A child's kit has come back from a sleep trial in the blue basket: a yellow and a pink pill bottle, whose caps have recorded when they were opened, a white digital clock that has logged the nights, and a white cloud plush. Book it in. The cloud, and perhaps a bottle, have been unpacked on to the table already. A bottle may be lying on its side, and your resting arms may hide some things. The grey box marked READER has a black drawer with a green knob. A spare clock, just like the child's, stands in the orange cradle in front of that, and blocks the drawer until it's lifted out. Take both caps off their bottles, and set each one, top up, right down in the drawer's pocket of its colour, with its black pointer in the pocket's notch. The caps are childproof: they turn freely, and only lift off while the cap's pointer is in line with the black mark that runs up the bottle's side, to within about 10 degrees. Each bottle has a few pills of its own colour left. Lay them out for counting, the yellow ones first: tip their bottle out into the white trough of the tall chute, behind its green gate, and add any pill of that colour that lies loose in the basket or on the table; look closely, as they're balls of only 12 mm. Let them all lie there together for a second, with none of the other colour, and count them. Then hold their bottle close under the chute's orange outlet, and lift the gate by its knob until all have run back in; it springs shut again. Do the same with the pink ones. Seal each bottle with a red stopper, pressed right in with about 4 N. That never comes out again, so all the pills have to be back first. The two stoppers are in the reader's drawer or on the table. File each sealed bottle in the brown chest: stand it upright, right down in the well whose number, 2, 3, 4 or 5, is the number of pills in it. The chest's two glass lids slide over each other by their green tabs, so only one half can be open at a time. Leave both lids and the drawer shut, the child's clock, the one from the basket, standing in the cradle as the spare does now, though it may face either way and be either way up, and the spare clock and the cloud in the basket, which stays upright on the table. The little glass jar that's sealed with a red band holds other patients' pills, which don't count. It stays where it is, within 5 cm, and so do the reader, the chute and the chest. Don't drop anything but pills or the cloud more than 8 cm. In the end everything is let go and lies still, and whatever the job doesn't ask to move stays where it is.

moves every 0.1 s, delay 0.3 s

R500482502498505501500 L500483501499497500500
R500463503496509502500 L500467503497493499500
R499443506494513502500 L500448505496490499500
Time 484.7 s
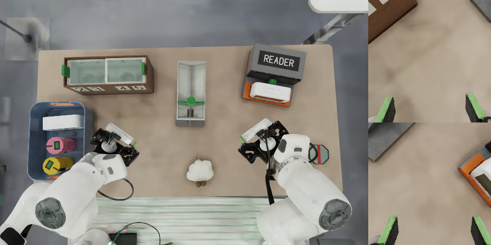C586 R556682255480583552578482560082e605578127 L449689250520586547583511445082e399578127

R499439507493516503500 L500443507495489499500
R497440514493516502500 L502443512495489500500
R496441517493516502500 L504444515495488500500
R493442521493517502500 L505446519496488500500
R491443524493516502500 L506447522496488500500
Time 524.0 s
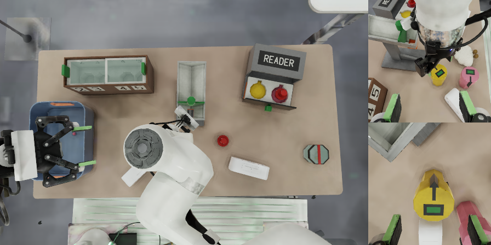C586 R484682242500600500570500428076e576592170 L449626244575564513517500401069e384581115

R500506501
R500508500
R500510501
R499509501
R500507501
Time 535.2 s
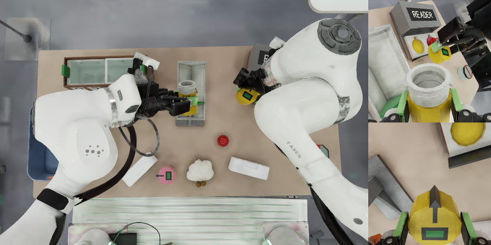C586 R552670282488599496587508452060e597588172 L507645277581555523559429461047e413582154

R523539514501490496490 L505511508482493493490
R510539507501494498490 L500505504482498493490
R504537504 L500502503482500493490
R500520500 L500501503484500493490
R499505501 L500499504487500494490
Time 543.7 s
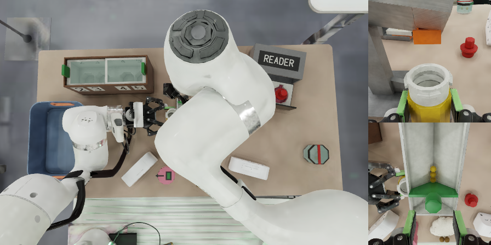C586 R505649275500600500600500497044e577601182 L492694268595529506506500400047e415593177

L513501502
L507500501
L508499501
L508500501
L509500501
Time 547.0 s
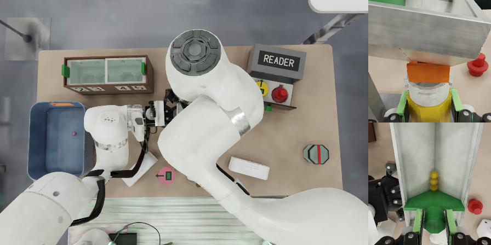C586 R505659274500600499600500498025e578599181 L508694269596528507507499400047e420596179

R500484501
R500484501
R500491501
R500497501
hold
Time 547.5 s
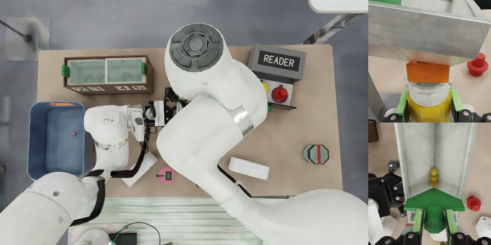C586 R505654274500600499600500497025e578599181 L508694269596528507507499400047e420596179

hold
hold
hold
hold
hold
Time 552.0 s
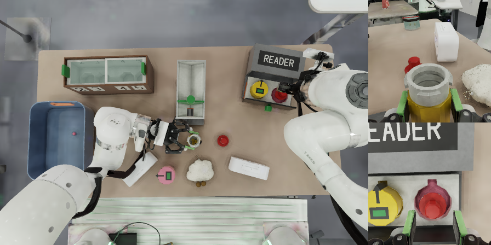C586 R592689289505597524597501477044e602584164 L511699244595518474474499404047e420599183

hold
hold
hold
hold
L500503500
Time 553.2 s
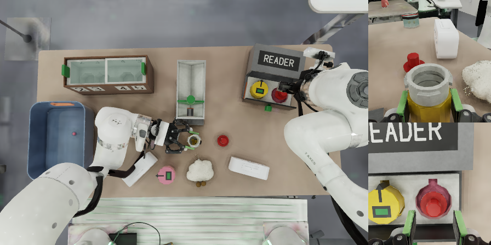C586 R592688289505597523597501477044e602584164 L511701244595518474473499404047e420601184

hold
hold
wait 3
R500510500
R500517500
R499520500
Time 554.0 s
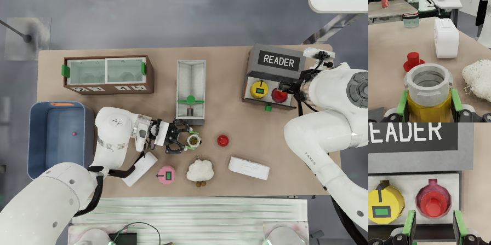C586 R592688289505597523597501477044e602584164 L511702244595518474474499404047e420601184

R500509500
R500505499
R501507500
R500510500
R500509501
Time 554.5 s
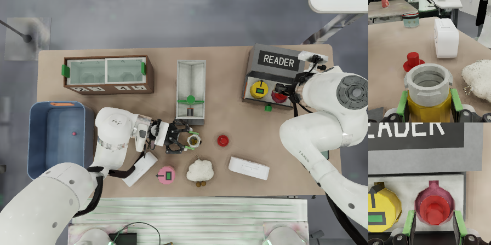C586 R592695289505597523597500477044e602585166 L511702244595518474474499404047e420601184

R500506500
R501506499
R501507500
R501505500500500500460
R500502500500500500460
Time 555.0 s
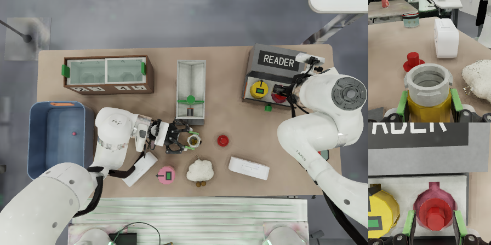C586 R592699289505597523597500477044e602586168 L511702244595518474474499404047e420601184

R500500500500500500460
R500500500500500500468
R501500500500500500477
R501500500500500500477
R500500500500500500477
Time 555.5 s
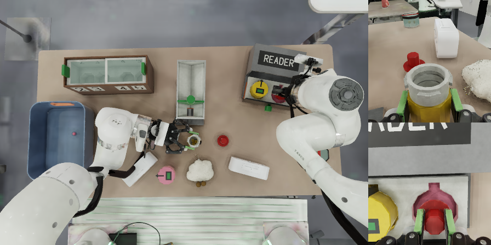C586 R592700289505597523597500477023e602586169 L511702244595518474474499404047e420601184

hold
hold
hold
hold
hold
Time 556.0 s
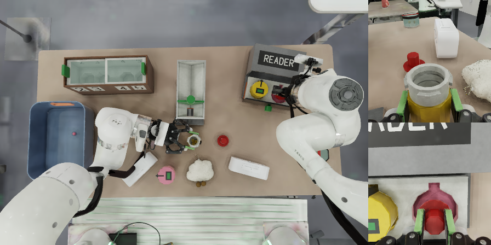C586 R592700289505597523597500477023e601586168 L511702244595518474474499404047e420601184

hold
R499484499 L500500500499501499526
R498467498 L500500500499501499526
R490448492 L500499500500501500526
R483443486 L500498500500500500520
R471451479 L500498500500500500511
R465458474500501500490 L500500499
R456475468 L487487504
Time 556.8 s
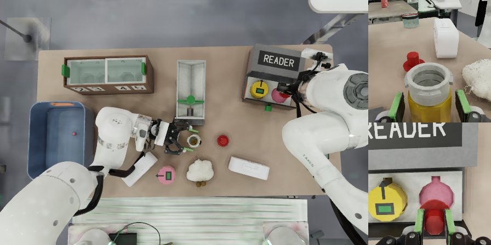C586 R589685287505597523597500477023e601583161 L511702244595518474473499404065e420601185

R454485465 L475474508
R452498464500501499490 L459466514496498505500
R452502465 L455468516493497511500
R452506464 L452472523489493518494
R452505464501502500490 L448475528485489524494
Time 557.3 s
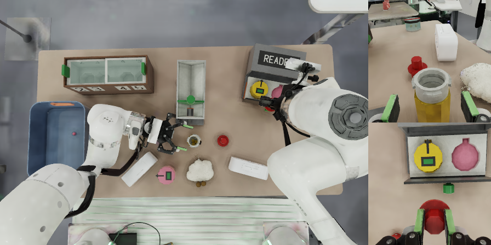C586 R567669272505597523597501476023e599579146 L504695247595519474474498403073e417598181

R452505465 L445476530485487525492
R452505465 L447475530485486524500
R453506465 L447477531486484524494
R453505465 L446477531487483524500
R452505466 L446475530488481522494
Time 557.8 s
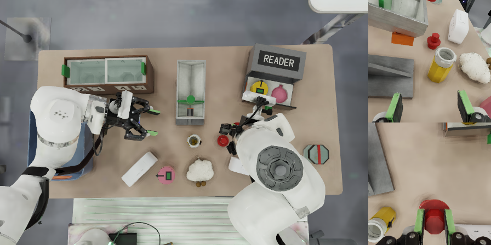C586 R540672253505597523597501475023e597578139 L476680261587547484499469405064e408588169

R451505467500501499490 L446476530489479522500
R454505471 L446477531491478521493
R459504473 L447475531492477521500
R479502487 L446476531493476520493
R496500498 L446477532495475519500
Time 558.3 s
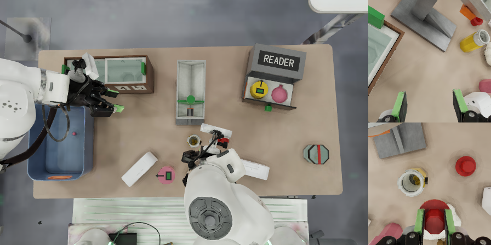C586 R513675233506597523597501474023e593579138 L447667278564577497548458423055e405585164

R504499504 L448485531497474518492
L450491529498473517500
L455507527500473517500
L457519526501473517500
L469533519502477513500
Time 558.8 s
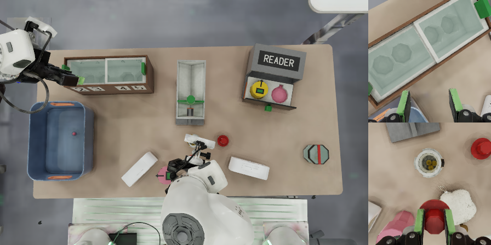C586 R506676228506597523597500474023e591579141 L417656295531594512589476461045e404586167

L478539513502482510500
L487538506502490506500
L494534503501497503500
L499517500
L499504500
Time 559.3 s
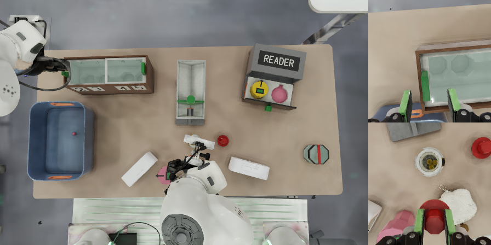C586 R505676228506597523597500474023e591579141 L400671305501598520600499500043e407589172

L500496500
hold
hold
hold
R502502510 L511500500
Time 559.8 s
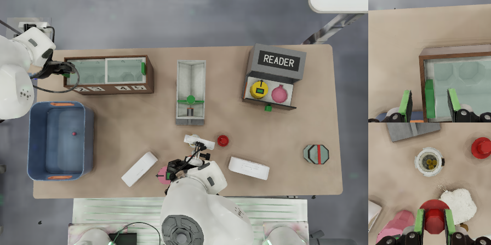C586 R505676228506597523597500474023e591579141 L399677305499598521600500502043e408590174

R503505520 L522500500
R502507526 L529500501
R501507525 L525499501
R502505523499500501490 L523500501
R502505524 L525500501
R501512520 L526500502
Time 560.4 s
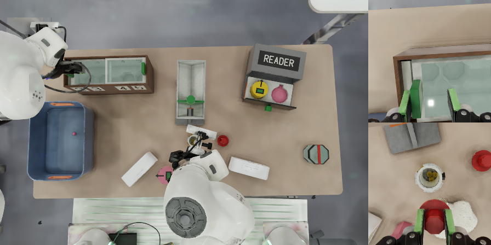C586 R507678236506597523596500473023e590580145 L408677305500598521600500502043e410590174

R500517515 L525500502
R499512506 L525500502
R499503503 L523500501
L514500501
L511500501
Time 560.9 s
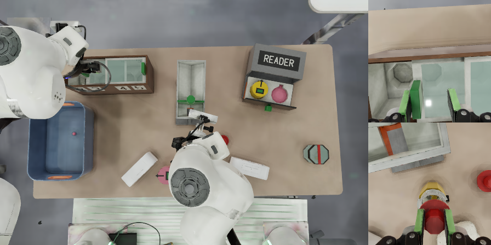C586 R508683245506597522596500473023e588582153 L422677306500598521600500502043e413591174

L511500501
L513500501
L510500501
L506500501
L507500501
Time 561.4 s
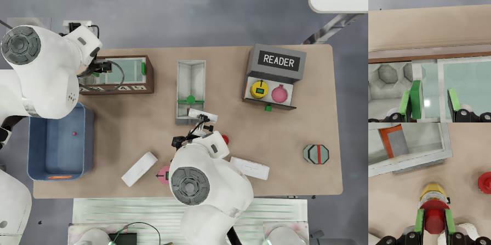C586 R508683245506597522596501473023e588582153 L430677306500598521600500502043e415592175

L508500501
L508500501
L506500502
L503500501
L502500501
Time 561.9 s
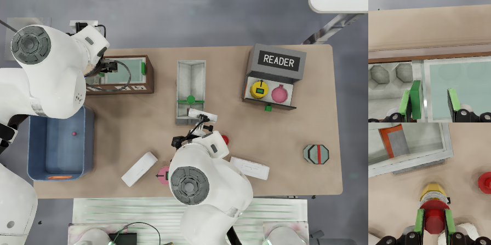C586 R508683245506597522596501473023e588582153 L434677306500598521600500502043e417593175

L502500501
L502500501
L502500501
L502500501
L502500501
L502499501
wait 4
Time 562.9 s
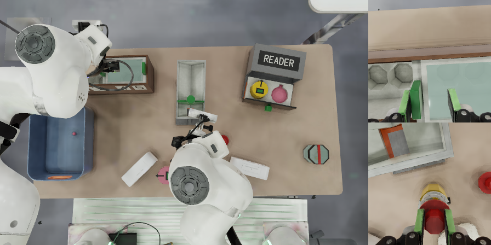C586 R508683245506597522596501473023e588582153 L435677306499598521600500502044e417593175

R500503500
R500506500
R500507500
R500506500
R500506500
R500506501
R500506501
R501507501
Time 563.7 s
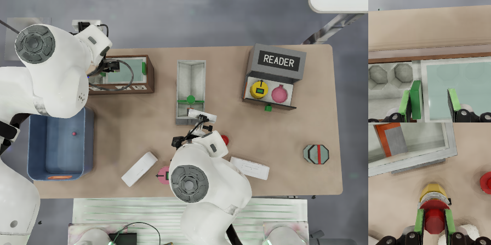C586 R508686245506597522596500473023e587582154 L435677306499598521600500502044e417593175

R500506500
R501507500
R500508500
R500506501
R500506500
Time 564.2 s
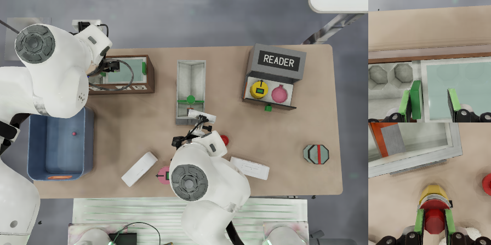C586 R508688245506597522596500473023e587583155 L435677306499598521600500502044e417593175

R501508500
R501509500
R500500500
hold
hold
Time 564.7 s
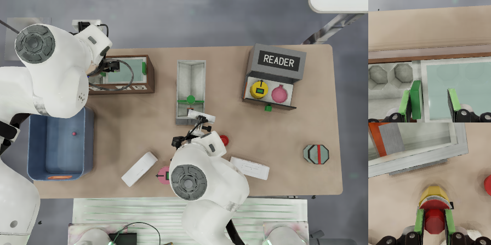C586 R508690245506597522596501473023e587583156 L435677306499598521600500502044e417593175

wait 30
R500500500500500500521 L498486496
R500500500500500500521 L497472492500502500500
R500499500500500500521 L510475471500510500500
R500498501500500500515 L523491454499516501500
R501483501500499500506 L534504446500518500500
R503468500 L532502451501518500500
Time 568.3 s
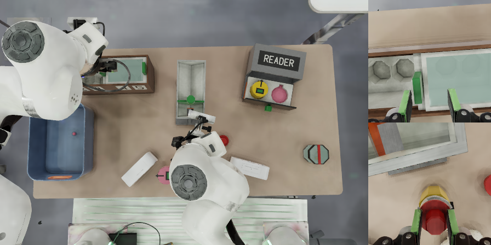C586 R508690245506597522596501473033e587583155 L436670303501598521600500498044e415590171

R522461495498493499500 L533501453501518500500
R539466491496486498500 L538502455501518500500
R552474491495483499500 L543502459501519499500
R554476490495481500500 L543502462501519499500
R554477488495481500500 L547502466501519499500
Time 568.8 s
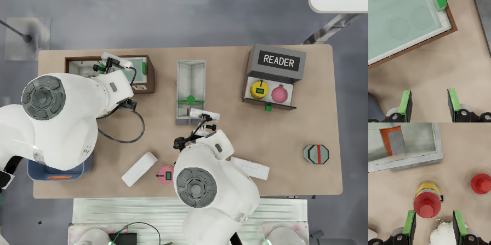C586 R513678245505598521598499482044e590581148 L455669276508598518593499464044e410582154

R554476489495481500500 L550502468502518499500
R553476489495480500500 L553502473502518499500
R553476490496480501500 L554503476501518499500
R548479491497483501500 L556503480501518499500
R541482490497485501500 L558504484502518499500
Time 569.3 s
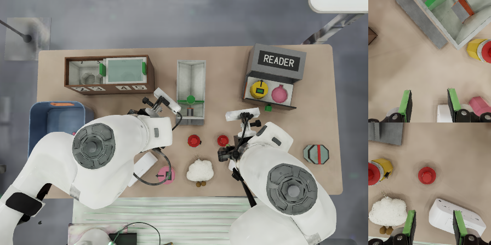C586 R542665240500599513598497518044e600578129 L481670256515598515574499432044e410580147

R520491495498492500500 L541515490502512499500
R505497499 L523526496501506499500
R496501500 L506519502
L503504502
L500495502
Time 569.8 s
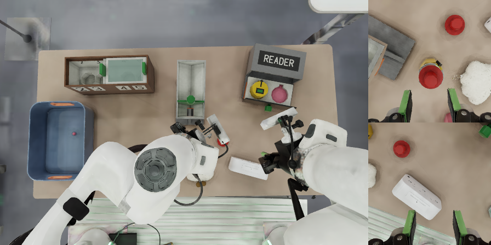C586 R562656237496600508591500541044e607579120 L507675245520597512551500414044e417582149

L499499501
L499501502
L500500502
L500500502
hold
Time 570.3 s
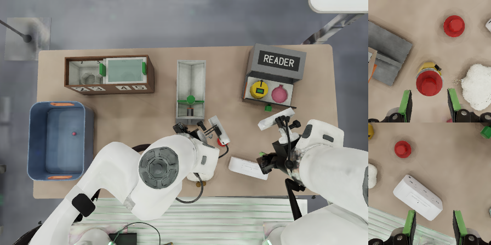C586 R561656237497600508591500541044e607579120 L508678245521597512550500414044e418582151

hold
hold
hold
hold
L501509500500501500500
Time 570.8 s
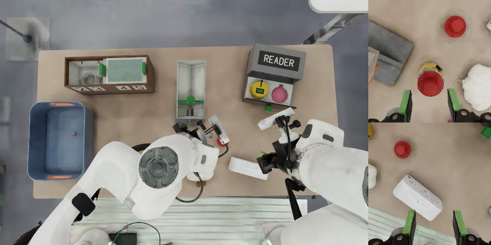C586 R561656237497600508591500541044e607579120 L508678245521597512550500414044e418582151

L501517499500502500500
L502520499
L501509499
L500504499
L499506499
L500509499
L501509500
